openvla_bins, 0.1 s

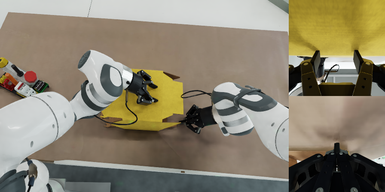R 168 117 987, -71 27 65, -5 90 -42, 0. L 45 -9 922, 68 31 66, 0 -91 42, 61. Camera 965, 2 -43 -90

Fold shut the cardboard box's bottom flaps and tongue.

128 129 130 128 128 129 0 128 128 128 128 128 128 177
